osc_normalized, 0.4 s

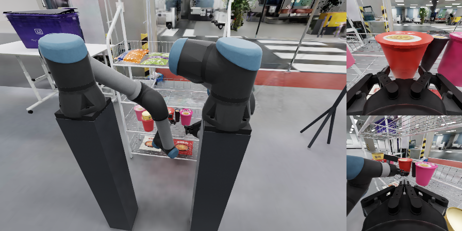R 485 -105 -429, 69 67 -27, 70 -72 0, 1. L 650 61 -504, 91 6 -40, 6 -100 0, 85. Camera -466 -144 323, 82 12 -57, 14 -99 0

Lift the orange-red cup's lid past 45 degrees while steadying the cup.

[0.000, 0.000, 0.000, 0.000, 0.000, 0.000, 0.99, 0.027, 0.002, -0.003, 0.000, 0.000, 0.000, -1.00]
